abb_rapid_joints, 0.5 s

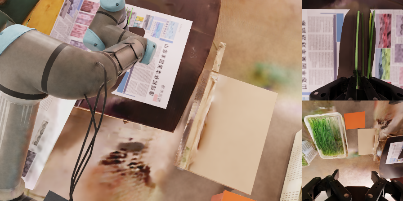R joints 46 -126 111 -95 -69 -42, 380 -329 598, 47 4 -88, -2 100 3, 88. L joints 93 -37 90 -143 -91 -7, 667 444 39, 1 -1 -100, -18 98 -1, 6. Camera 163 53 1363, 25 13 -96, 46 -89 0
T_ROB_R: MoveAbsJ [45.6,-125.8,111.4,-95.1,-69.3,-41.8], vmax, fine, tool0;
T_ROB_R: g_MoveTo 87.5;
T_ROB_L: MoveAbsJ [93.0,-37.4,90.2,-143.3,-90.6,-6.9], vmax, fine, tool0;
T_ROB_L: g_MoveTo 5.9;

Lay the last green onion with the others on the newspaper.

T_ROB_R: g_MoveTo 87.6;
T_ROB_L: MoveAbsJ [94.9,-37.0,90.4,-143.6,-90.6,-5.0], vmax, fine, tool0;
T_ROB_L: g_MoveTo 5.6;
